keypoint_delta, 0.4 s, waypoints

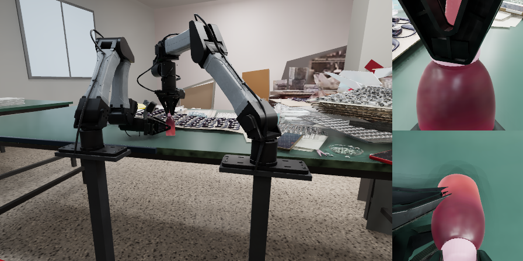R -108 126 893, 0 100 -2, 94 -1 -33, 18. L -117 187 894, 100 7 0, 0 -2 -100, 30. Camera 227, 0 22 97, 100 0 0

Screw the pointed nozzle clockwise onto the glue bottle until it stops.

R500503500508500498493500504 L500500499500500512500500492
